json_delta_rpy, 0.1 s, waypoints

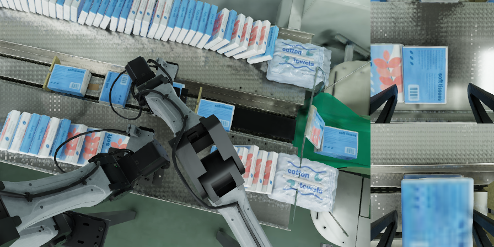R 424 108 42, 37 -4 -93, 0 -100 4, 97. L 200 117 122, 33 2 -94, 2 -100 -1, 97. Camera 119 -24 901, 26 6 -96, 23 -97 0

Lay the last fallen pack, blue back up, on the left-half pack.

{"right": {"position": {"x": -1.5, "y": -0.7, "z": 20.7}, "rotation": {"roll": -0.8, "pitch": 0.4, "yaw": 0.3}, "grip": 1.00}, "left": {"position": {"x": 3.6, "y": -4.0, "z": -1.4}, "rotation": {"roll": 0.2, "pitch": 0.5, "yaw": -0.1}, "grip": 1.00}}
